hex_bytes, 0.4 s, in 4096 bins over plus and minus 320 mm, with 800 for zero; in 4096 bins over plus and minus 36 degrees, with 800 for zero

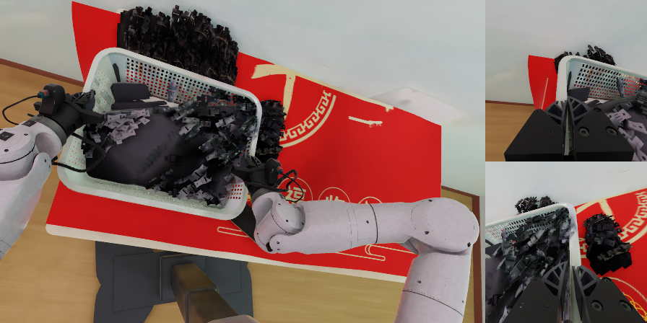R 272 747 154, -4 64 76, 96 25 -16, 4. L -136 743 287, 32 55 77, 94 -29 -18, 3. Camera 877, 32 93 18, 94 -33 0

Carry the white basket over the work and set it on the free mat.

7E280B8197F97F37F7FFF7DB7EE816800800800FFF
